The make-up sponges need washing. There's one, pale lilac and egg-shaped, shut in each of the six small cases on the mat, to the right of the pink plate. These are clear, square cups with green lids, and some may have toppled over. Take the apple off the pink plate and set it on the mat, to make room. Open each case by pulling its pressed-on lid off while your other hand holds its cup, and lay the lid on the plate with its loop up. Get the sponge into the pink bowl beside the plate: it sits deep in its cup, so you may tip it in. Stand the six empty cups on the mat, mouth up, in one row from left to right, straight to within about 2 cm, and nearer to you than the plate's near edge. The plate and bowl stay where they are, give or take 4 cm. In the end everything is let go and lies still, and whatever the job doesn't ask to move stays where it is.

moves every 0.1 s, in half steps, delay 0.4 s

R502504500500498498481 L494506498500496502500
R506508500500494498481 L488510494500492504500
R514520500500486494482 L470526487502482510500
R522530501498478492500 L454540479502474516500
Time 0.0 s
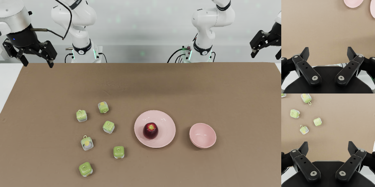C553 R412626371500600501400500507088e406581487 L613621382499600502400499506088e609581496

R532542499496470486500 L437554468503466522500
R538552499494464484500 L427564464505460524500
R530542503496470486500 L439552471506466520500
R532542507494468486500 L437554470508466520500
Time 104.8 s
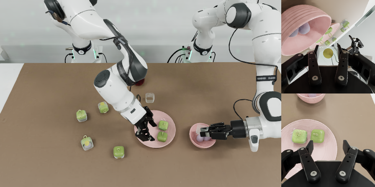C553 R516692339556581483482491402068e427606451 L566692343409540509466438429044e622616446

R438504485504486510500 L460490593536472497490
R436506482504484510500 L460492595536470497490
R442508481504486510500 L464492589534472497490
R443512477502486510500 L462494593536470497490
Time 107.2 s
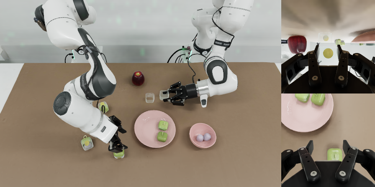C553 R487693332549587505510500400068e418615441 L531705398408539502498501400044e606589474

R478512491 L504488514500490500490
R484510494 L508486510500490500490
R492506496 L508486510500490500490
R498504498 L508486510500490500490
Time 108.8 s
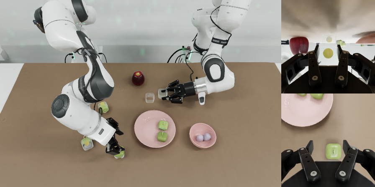C553 R484695330547588506511500401068e417616440 L530706401408539501500500400044e606588476

L506490504500494500490
L506490504500494500490
L506492504
L506494504
L504496502
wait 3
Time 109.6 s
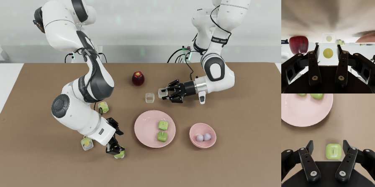C553 R484695330547588506511500401068e417616440 L530705402408539499501501400044e605588477

hold
hold
R496504496 L500504500
R492508490 L500508500
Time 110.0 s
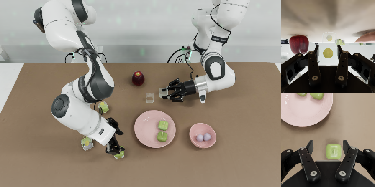C553 R484695330547588506511500401068e417616440 L530704402408539498502500400044e605587478

R486520482 L500516500
R481532476 L500524500
R479542473 L498530498
R481546476 L498534498
R484542480 L496536496
R488530484 L496534494
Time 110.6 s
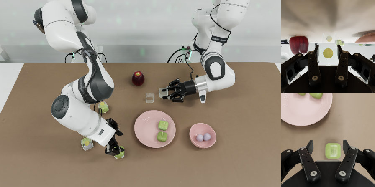C553 R483696330546588505511500401068e417617440 L531705402408539498503501400044e605587478

R492522488 L494534492
R494518490496496500500 L494534492
R496518492494494500500 L494534490
R496520492494494500500 L492532490
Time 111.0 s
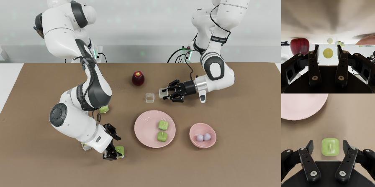C553 R480702327546588506509502400068e417621437 L531707403408540497503500400044e605587478

R496516492494496500500 L492528488
R496518492494496500500 L492528488
R496518492494496500500 L492528486
R496514494494496500500 L492526486
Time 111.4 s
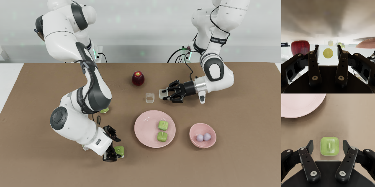C553 R480705327546588507509503400068e417623436 L531709403409540497503500400044e605588476

R496510494494496500500 L492522486
R496508494494496500500 L492520484
R498504496494494500500 L492518484
R498504496494494500500 L492518484
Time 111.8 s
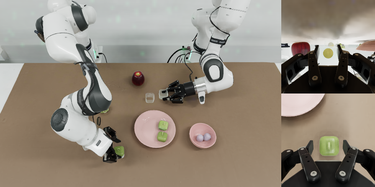C553 R480707326546588506509503400068e417624436 L531711404409540497503500400044e605589475

R498504496494496500500 L492518484
R498504496496496500500 L490518484
R498504496496496500500 L492518486
R498504496496496500500 L492514488
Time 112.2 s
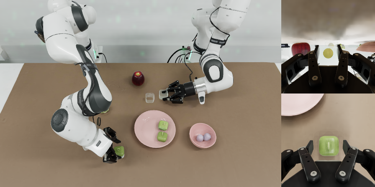C553 R480708326546588506509502400068e417624436 L532711404409540497503500400044e605589475

R498504496496496500500 L494510492
R498504496496496500500 L496506494
R498504496496496500500 L496504496
R498504496 L496504496
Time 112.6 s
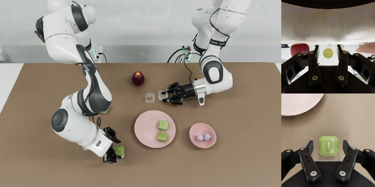C553 R480708326546588506509502400068e417624436 L531713403408540498503500400044e605590473

R500502496 L496504498
L498504498
hold
hold
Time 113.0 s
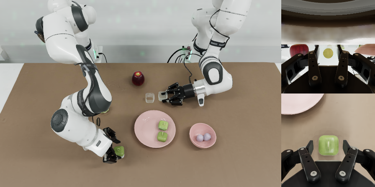C553 R480708326546588506510501401068e417624436 L531713402408540498503500400044e605590472

hold
hold
hold
hold
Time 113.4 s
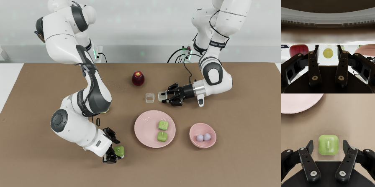C553 R479708326546589506511501401068e417625436 L531713402408539498502500400044e605591472

hold
hold
hold
hold
hold
